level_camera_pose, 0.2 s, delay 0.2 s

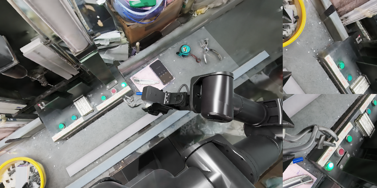R 21 609 82, -59 80 9, 19 2 98, 48. L -456 547 -225, 0 84 53, 100 0 0, 83. Camera 759, 0 98 20, 100 0 0
R505652271441580509519502598048 L386637194500584553600500500083

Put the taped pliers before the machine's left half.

R506653267443582509515500599026
